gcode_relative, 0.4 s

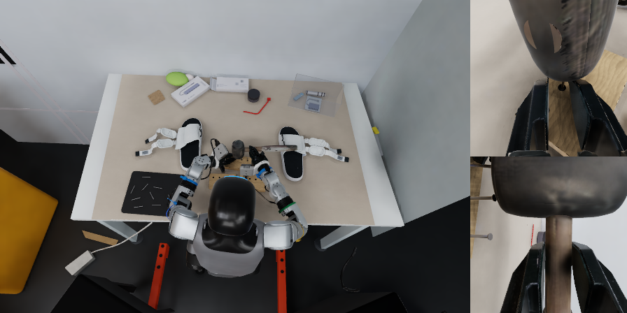R 383 -43 91, 84 53 -14, 12 7 99, 20. L 365 28 40, 50 -77 -39, -84 -54 0, 16. Camera -175 -16 1037, 48 3 -88, 10 -99 2

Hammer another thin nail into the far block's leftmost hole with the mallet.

T1 G91 G1 X-2.1 Y-0.7 Z-13.1 A-1.5 B2.9 C-0.2 S0.0
T2 G91 G1 X-36.8 Y49.2 Z18.9 A12.3 B-11.4 C-14.4 S16.0
